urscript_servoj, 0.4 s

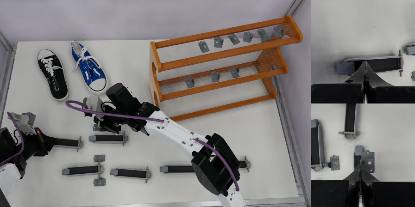R joints 46 125 99 -20 -32 -23, 328 147 100, 2 80 -60, 99 -9 -8, 2. L joints 23 84 30 6 40 5, 313 326 34, 72 -39 -57, -14 -89 43, 0. Camera 7 2 1003, 41 -5 -91, -4 -100 4
servoj([0.7986, 2.1754, 1.7355, -0.3480, -0.5636, -0.4021]) # right
rq_move(249) # right
servoj([0.4092, 1.4745, 0.5228, 0.1016, 0.6961, 0.0934]) # left
rq_move(255) # left

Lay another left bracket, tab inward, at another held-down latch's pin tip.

servoj([0.8670, 2.3384, 1.9153, -0.2856, -0.4647, -0.3354]) # right
rq_move(255) # right
servoj([0.4047, 1.4840, 0.5173, 0.0759, 0.6743, 0.0941]) # left
